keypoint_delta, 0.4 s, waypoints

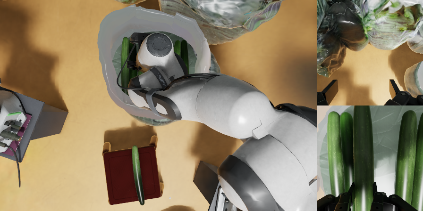R -7 981 181, -13 99 0, 99 13 0, 32. L -453 543 361, 14 89 44, 94 2 -33, 88. Camera 1431, 6 100 3, 100 -6 0

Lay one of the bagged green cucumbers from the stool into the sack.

R498524500531504500469496500
